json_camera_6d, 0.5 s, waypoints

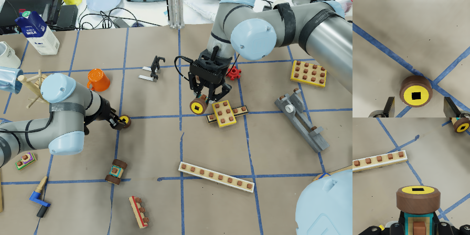R 81 -49 717, -21 73 65, -86 -45 24, 32. L -214 3 836, 25 25 94, -65 -68 35, 66. Camera 802, -5 -42 -91
{"right": {"position": [0.081, -0.049, 0.717], "rotation": [-0.469, 0.509, -0.722, -0.859, -0.453, 0.239], "gripper": 0.032}, "left": {"position": [-0.214, 0.003, 0.836], "rotation": [-0.721, 0.693, 0.009, -0.647, -0.678, 0.349], "gripper": 0.066}}

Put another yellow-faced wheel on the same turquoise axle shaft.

{"right": {"position": [0.081, -0.049, 0.717], "rotation": [-0.468, 0.509, -0.722, -0.859, -0.453, 0.238], "gripper": 0.001}, "left": {"position": [-0.203, 0.015, 0.874], "rotation": [-0.722, 0.692, 0.007, -0.646, -0.678, 0.350], "gripper": 0.066}}
